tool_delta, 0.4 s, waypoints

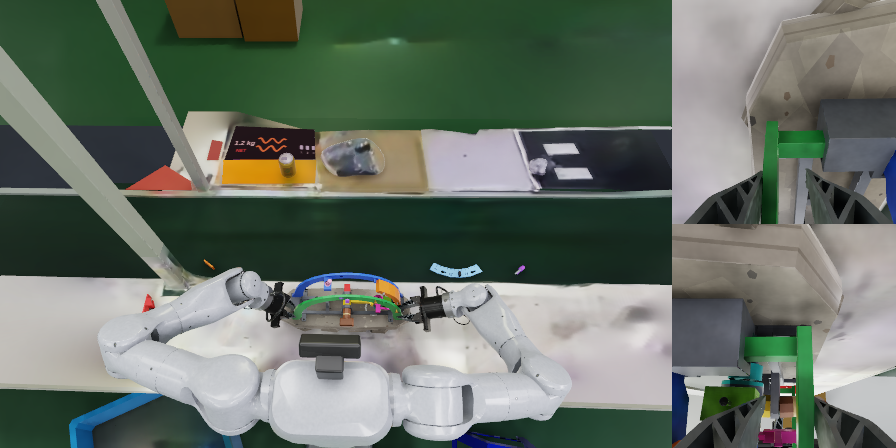R 176 1230 434, -87 50 2, -2 -1 -100, 23. L -158 1230 438, 50 87 -1, 2 0 100, 23. Camera 1317, -2 85 53, 100 2 0

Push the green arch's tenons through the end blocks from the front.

R500493501500500500499 L500507500500500500499
